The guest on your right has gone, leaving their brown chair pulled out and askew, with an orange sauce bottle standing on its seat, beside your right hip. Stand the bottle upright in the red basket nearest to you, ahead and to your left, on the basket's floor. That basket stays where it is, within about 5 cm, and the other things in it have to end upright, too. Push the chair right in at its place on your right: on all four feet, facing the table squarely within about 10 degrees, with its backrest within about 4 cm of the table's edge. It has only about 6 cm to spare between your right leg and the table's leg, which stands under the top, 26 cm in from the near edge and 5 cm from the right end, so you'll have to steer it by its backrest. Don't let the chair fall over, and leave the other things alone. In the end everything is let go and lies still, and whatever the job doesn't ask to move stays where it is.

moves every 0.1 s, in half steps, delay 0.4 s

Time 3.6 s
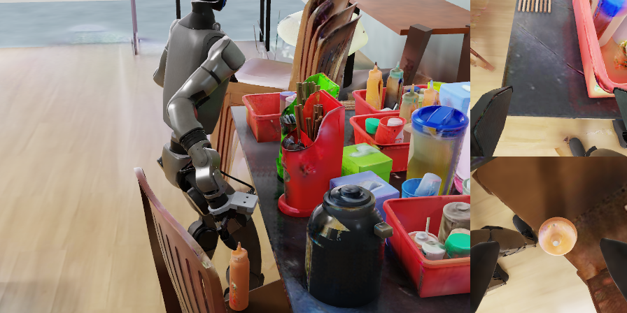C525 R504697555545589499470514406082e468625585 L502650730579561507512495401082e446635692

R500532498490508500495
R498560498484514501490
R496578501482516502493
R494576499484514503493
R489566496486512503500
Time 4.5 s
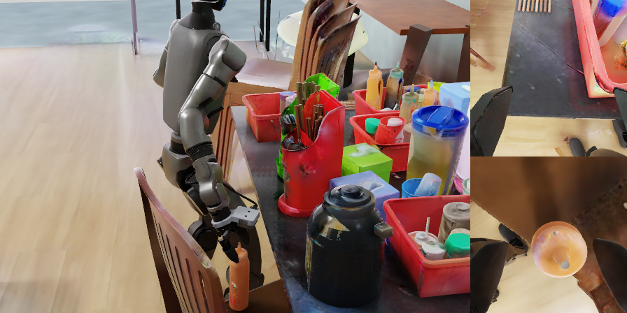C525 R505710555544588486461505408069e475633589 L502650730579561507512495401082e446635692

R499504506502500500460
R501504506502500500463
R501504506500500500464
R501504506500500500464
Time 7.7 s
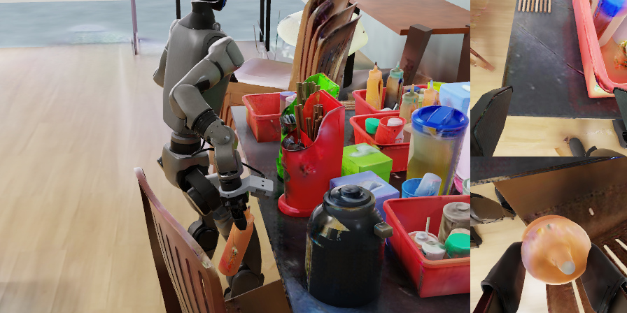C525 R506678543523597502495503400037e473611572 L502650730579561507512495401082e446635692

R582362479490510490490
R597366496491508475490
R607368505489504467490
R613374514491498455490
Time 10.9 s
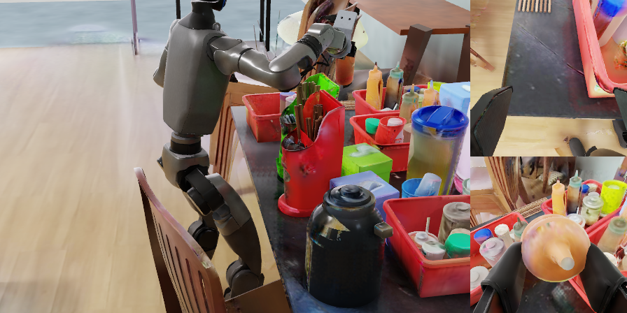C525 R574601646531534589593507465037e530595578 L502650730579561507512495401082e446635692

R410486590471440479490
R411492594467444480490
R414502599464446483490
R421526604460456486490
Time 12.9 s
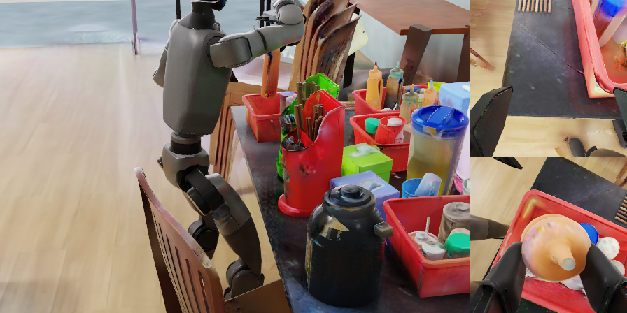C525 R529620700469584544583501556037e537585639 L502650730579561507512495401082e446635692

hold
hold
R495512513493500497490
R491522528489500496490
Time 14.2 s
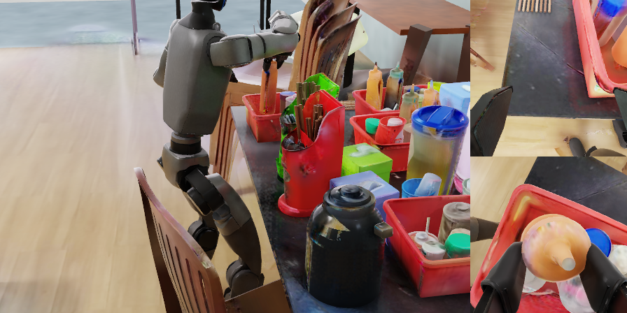C525 R528638704472587541583502555037e534594644 L502650730579561507512495401082e446635692

R496516499
R496512499498498500538
R496510499498498500538
R495510497498498500531
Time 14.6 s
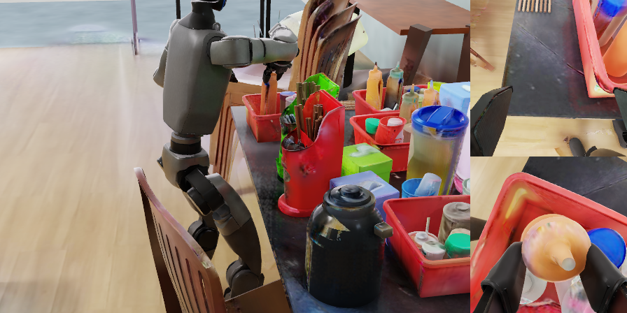C525 R528646705472587541583500556037e534600644 L502650730579561507512495401082e446635692

R497510496498498500511
R497510495
R497508496
R497506496
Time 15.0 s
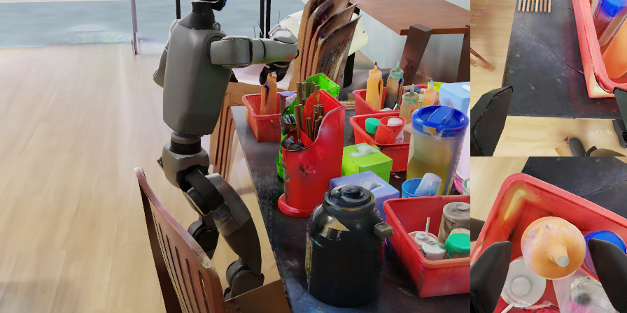C525 R528646705472587542583499556067e533600644 L502650730579561507512495401082e446635692

R498504498
hold
hold
hold
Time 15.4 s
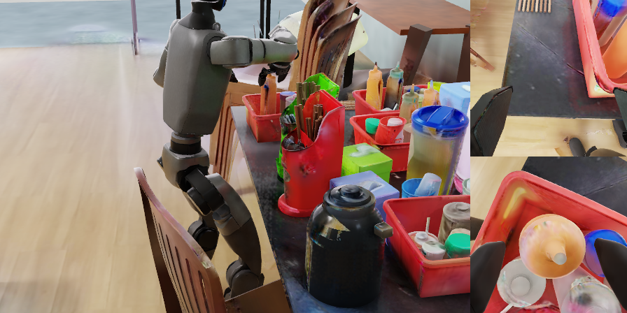C525 R528647705472587541582499557073e533600644 L502650730579561507512495401082e446635692

hold
R500482500502500502500
R500462498506502501500
R504410489518504500500
R504368481529504502500
R513348463537504501500
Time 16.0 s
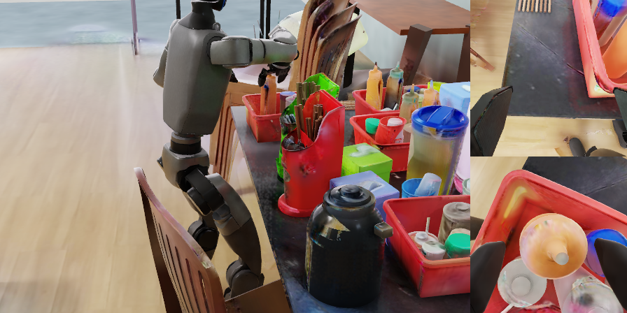C525 R528648705472587541582500557073e534600643 L502650730579561507512495401082e446635692

R513348452539504500500
R528356437544510497500
R538364427546514497500
R552376416550522494500
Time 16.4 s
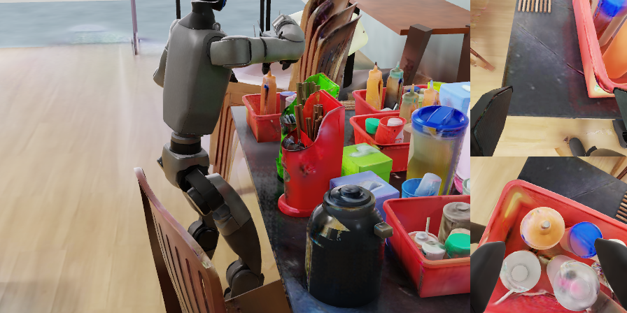C525 R531633701475582551585493553073e539596636 L502650730579561507512495401082e446635692

R560384412549526490500
R571398406549534488500
R574402403548540484500
R577410397547548482500
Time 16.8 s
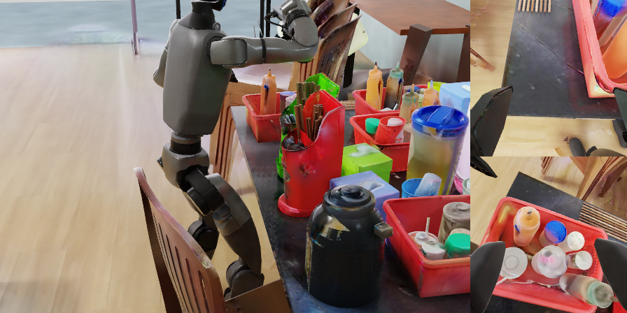C525 R541607688484565574589478539073e545592617 L502650730579561507512495401082e446635692

R578418394543552483500
R579432386539556482500
R580444380535558483500
R570464373525556483500
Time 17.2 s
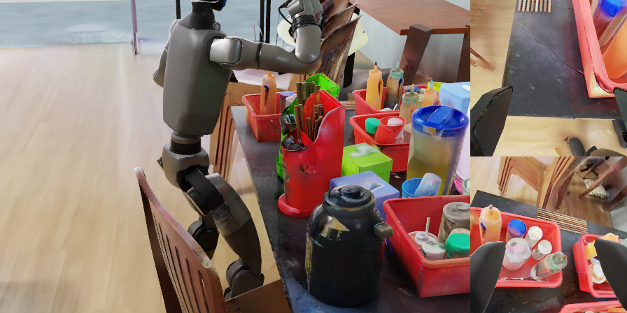C525 R553594672506547588593465512073e544595600 L502650730579561507512495401082e446635692

R563476371517552482500
R556488362506554478500
R548498357498554480500
R535506350486554480500
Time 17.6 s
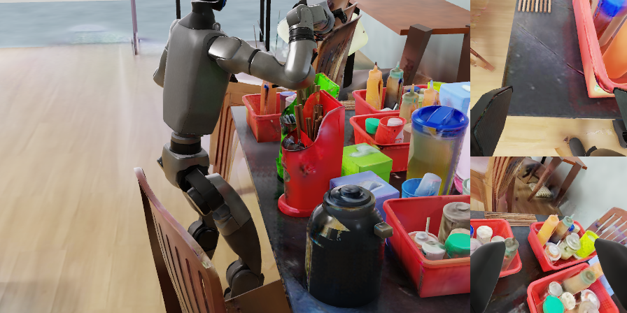C525 R568587652539528588588460473073e537601586 L502650730579561507512495401082e446635692

R527512343480556484500
R514510338471556486500
R506506338465556487500
R494500342457556490500
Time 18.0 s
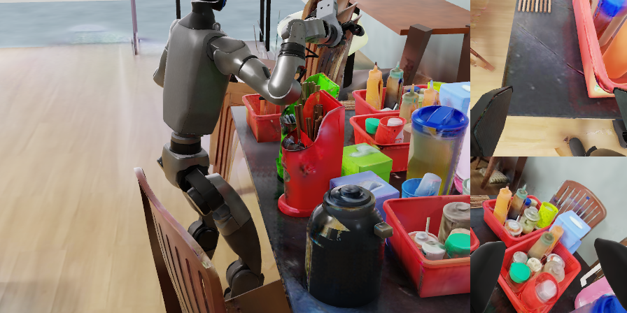C525 R577590629567524571572454448073e527606576 L502650730579561507512495401082e446635692

R487494347453554491500
R481484357447550492500
R476484362446548497500
R470484371443544499500
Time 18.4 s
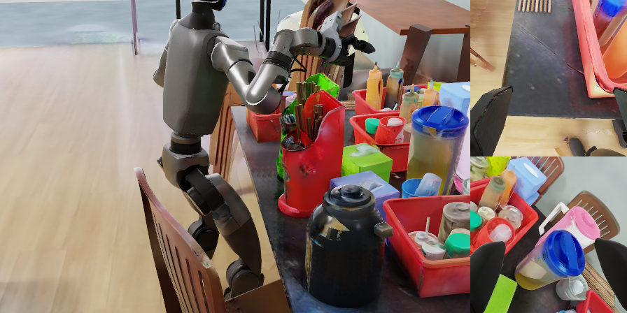C525 R580596597588533535548439437073e512607568 L502650730579561507512495401082e446635692

R466486374439542502500
R457492380436538507500
R450496386435534511500
R437504390436528515500
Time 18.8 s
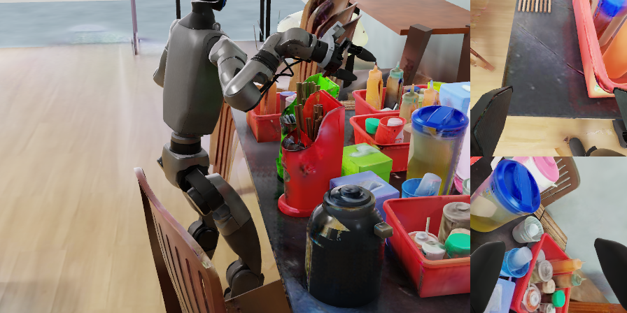C525 R576596576593538502533422446073e502603564 L502650730579561507512495401082e446635692

R427512394435526521500
R415522403434520528495
R406532409436516536495
R393538418439508541495
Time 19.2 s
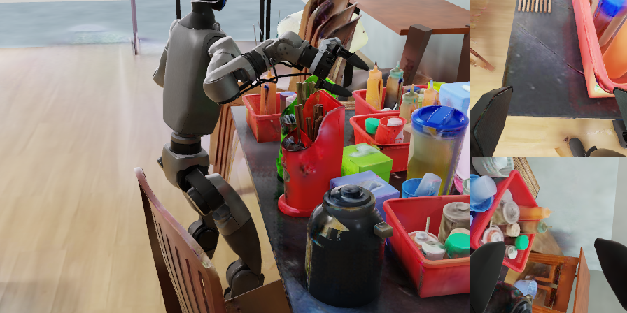C525 R568598555587538468529409471073e490598564 L502650730579561507512495401082e446635692

R386542423442504547500
R377542429447500552500
R369542431454500554500
R362540436463498557500
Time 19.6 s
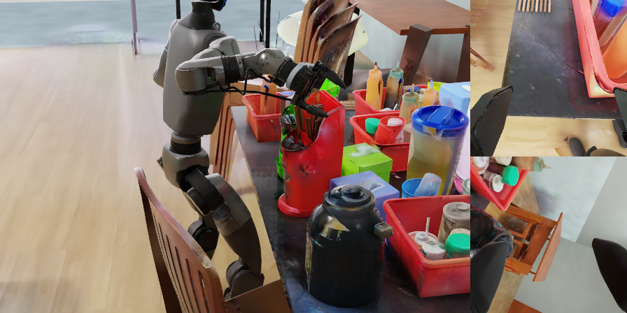C525 R551603537574536443543410499069e474594568 L502650730579561507512495401082e446635692

R357536439467494558500
R347530450477492560495
R338524456484492562495
R333510471492492563495
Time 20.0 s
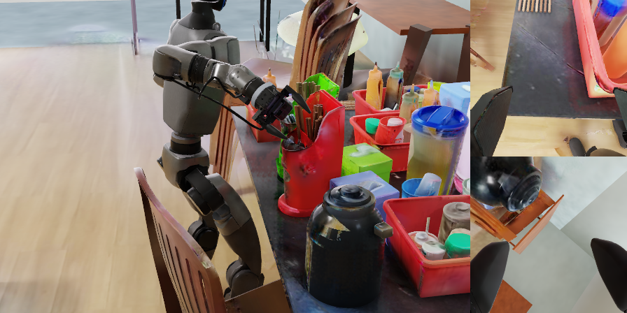C525 R530611525563537432566428522067e461588578 L502650730579561507512495401082e446635692

R329502480499492564500
R323490491507496564500
R316486499511500563500
R315494505516504560500
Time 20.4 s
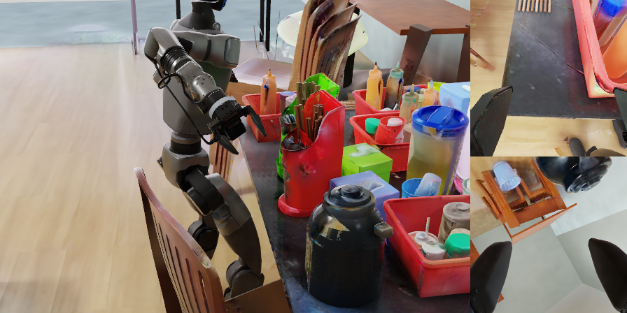C525 R505618517554548431583456534062e457580585 L502650730579561507512495401082e446635692

R316502509518506558500
R335520513519506553500
R355532517518506547500
R391526514512504536500
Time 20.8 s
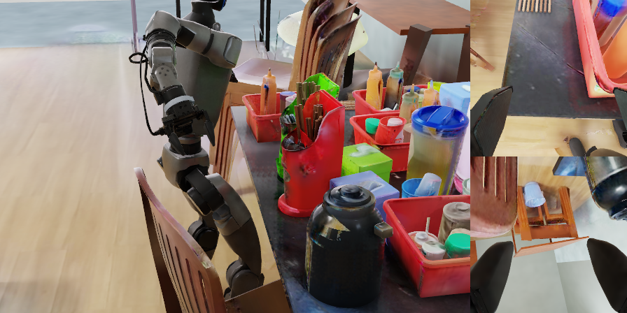C525 R478620517539568438591483538060e459573588 L502650730579561507512495401082e446635692

R416508509506504527500
R445486503500504518500
R461476500495504513500
R469470496494504511500
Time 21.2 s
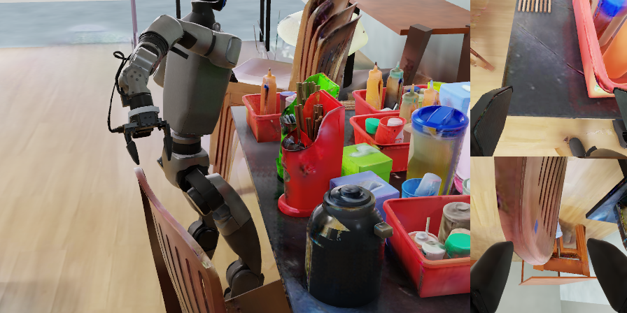C525 R456629520521583449592500538060e461575584 L502650730579561507512495401082e446635692

R473470495494504509500
R473470497494506509500
R473468497494506509500
R479476498495504507500
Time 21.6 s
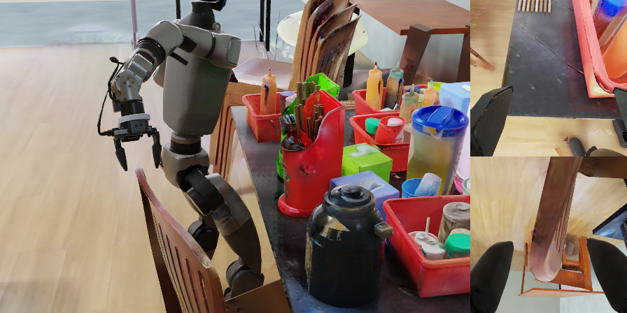C525 R451633521516586452592504539060e460578582 L502650730579561507512495401082e446635692

R489486498
R491490498
R496492499
R498496498
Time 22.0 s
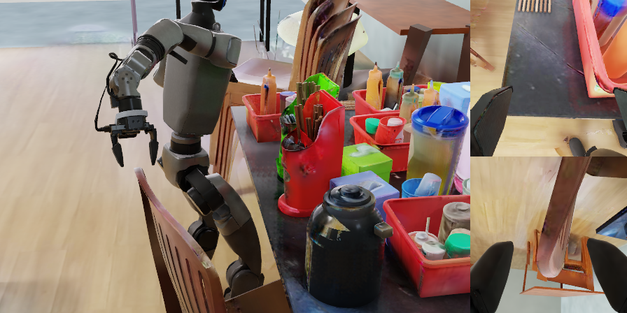C525 R449630521514586451592507538060e461577583 L502650730579561507512495401082e446635692

hold
hold
hold
hold
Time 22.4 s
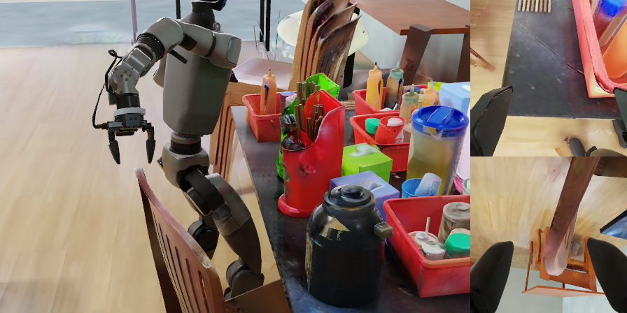C525 R448629520512586450592509537060e461576583 L502650730579561507512495401082e446635692

R505512495
R510524488
R514544477
R514556467
R506546470
R496528478
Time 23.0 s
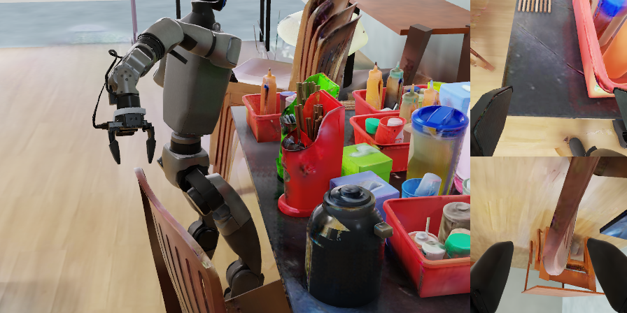C525 R448630520512586450592509538060e461577582 L502650730579561507512495401082e446635692

R494512489498502502491
R497510495500502502491
R498506500500500502460
R500506500500500502460
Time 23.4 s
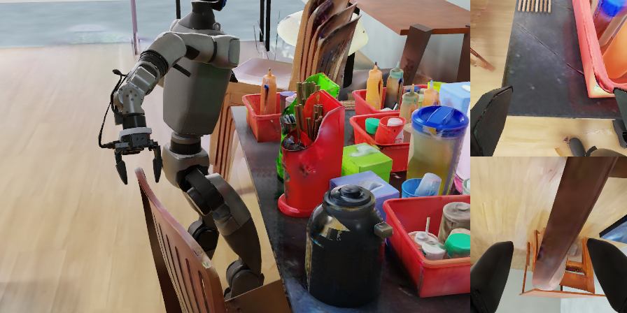C525 R451638515513586450592508538060e463584577 L502650730579561507512495401082e446635692

R500506502502500500462
R505506503502498500472
R505504503502498500472
R505506503502498500472
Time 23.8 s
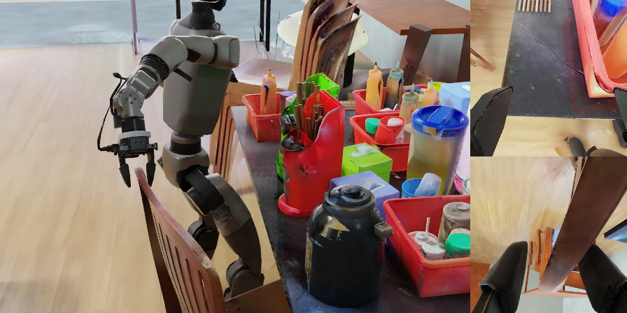C525 R450639514511585449592510537034e463586576 L502650730579561507512495401082e446635692

R508504509
R511502512
R523498524
R533496532
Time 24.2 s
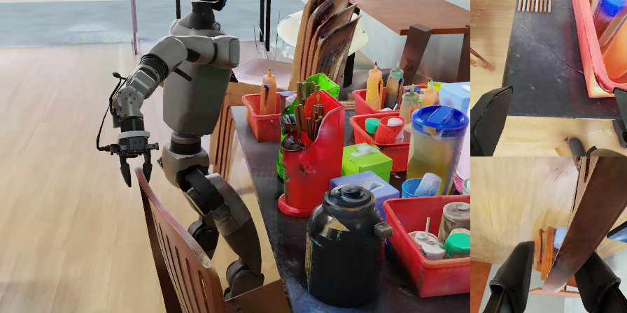C525 R450639514511585448593510536029e463585577 L502650730579561507512495401082e446635692

R545496542502498498490
R557496541
R570498543501496496490
R574498542502494498490
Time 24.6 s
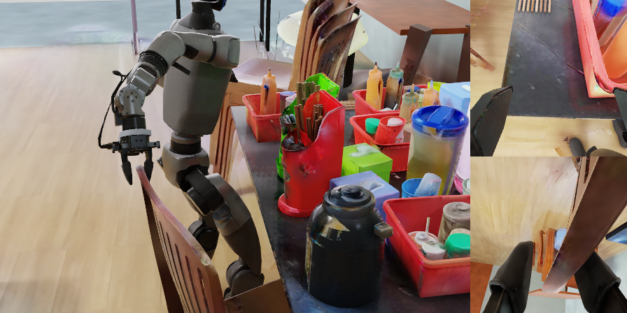C525 R450639517509586449593510535029e461582579 L502650730579561507512495401082e446635692

R576498544506498499490
R575498546508500500490
R573498548512504500490
R573498548512504500490
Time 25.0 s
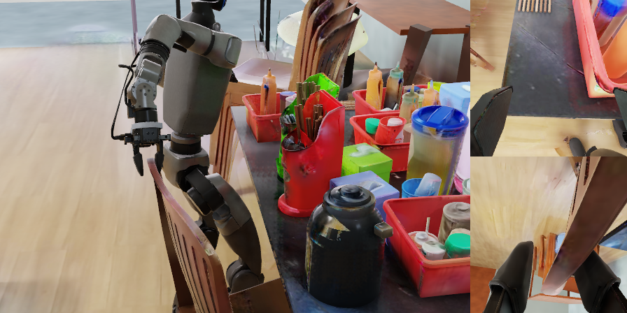C525 R455639526507587451594511533029e459574586 L502650730579561507512495401082e446635692

R574498550512506500490
R574498552513508502490
R571500547512508500490
R563500540510506498490
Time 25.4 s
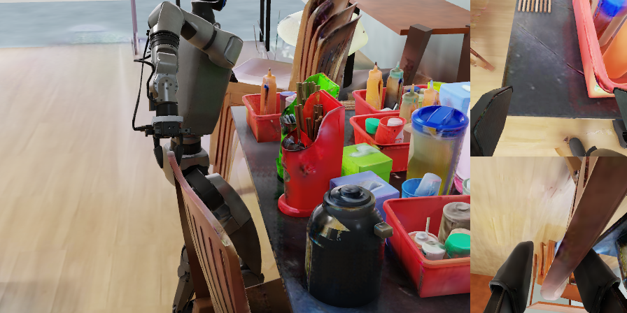C525 R465638535503590456594511531029e461568590 L502650730579561507512495401082e446635692

R548500527507504496490
R535500519505502497490
R524500509
R517500505
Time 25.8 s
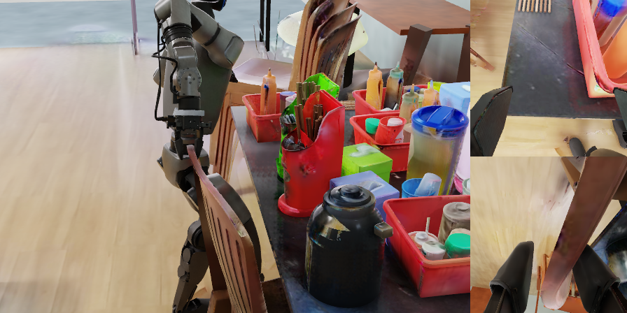C525 R475638543498593463596512526029e465563590 L502650730579561507512495401082e446635692

R515500501
R515500501
R512500500
R512500500
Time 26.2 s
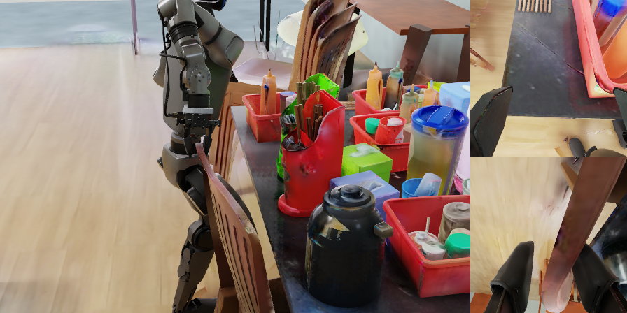C525 R478638546497594466596512524028e467561590 L502650730579561507512495401082e446635692

R512500500
R510500500
R508500500
hold
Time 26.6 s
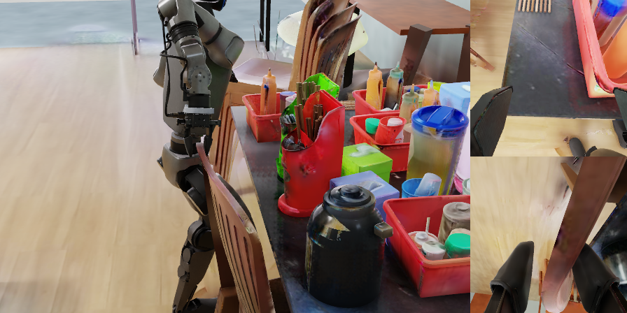C525 R479638546497594466596512524028e467561590 L502650730579561507512495401082e446635692

hold
hold
hold
R503500504500504500490
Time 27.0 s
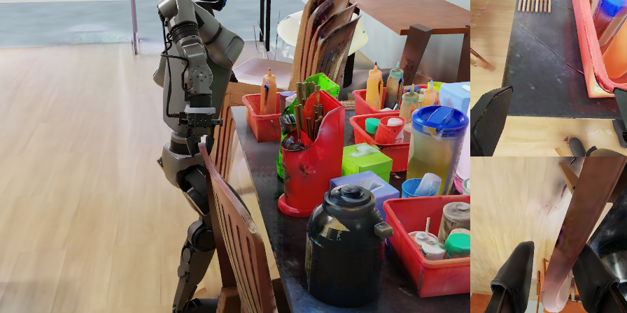C525 R480638546498594466596511525028e467561590 L502650730579561507512495401082e446635692

R506500507502508500490
R507500513504522501490
R508500517504532501490
R508500521506540501490
R509502523506544501490
R517502533511536502490
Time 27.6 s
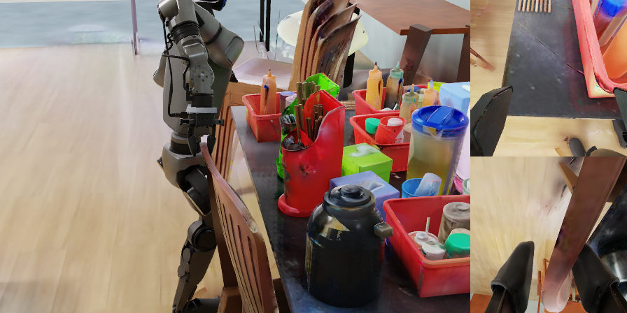C525 R481638547498594466597510523028e467561590 L502650730579561507512495401082e446635692

R525502544514528499490
R535502552518522498490
R540502555518520500490
R539502549516518501490
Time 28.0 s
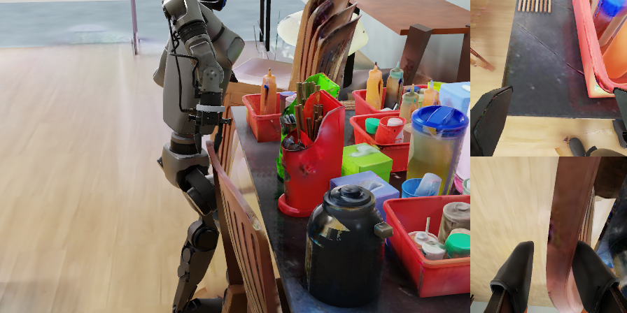C525 R484638550492595470599510504029e470559589 L502650730579561507512495401082e446635692

R534502544516516501490
R527502531512512500490
R521502522510508498490
R511502514507504496490
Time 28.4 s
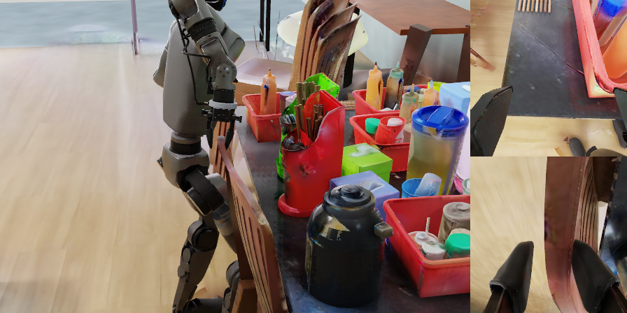C525 R490638558488597479599510493029e474557588 L502650730579561507512495401082e446635692

R504504509505502497490
R502504510
R502504508
R502504508
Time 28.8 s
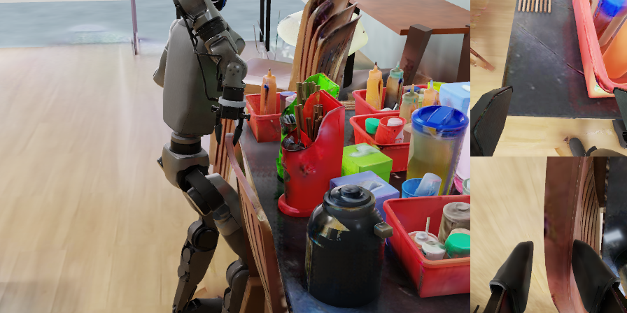C525 R494638562486598484598512487029e477557587 L502650730579561507512495401082e446635692

R502504508
R502504508
R502504508
R502504508
R502504508
R502502508
R502502508
R501504506
R501502504
R501502506
R501504506504500499525
R501504506504500499525
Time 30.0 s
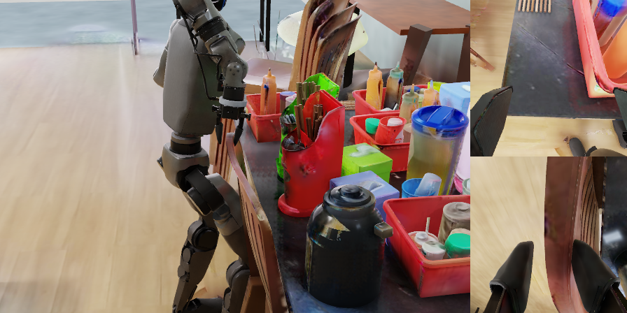C525 R495638562487598485599511487029e476557587 L502650730579561507512495401082e446635692

R499502504502500502521
R488496492495504507500
R488496492495502505500
R493498495
R495498497
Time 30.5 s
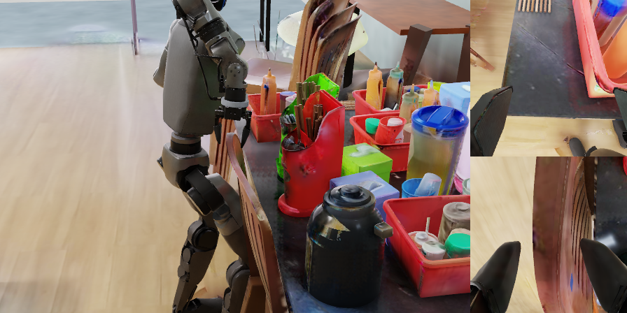C525 R497639564491599488599508489051e476557586 L502650730579561507512495401082e446635692

R498486498
R498474498
R491438498500500500512
R485412497502500498512
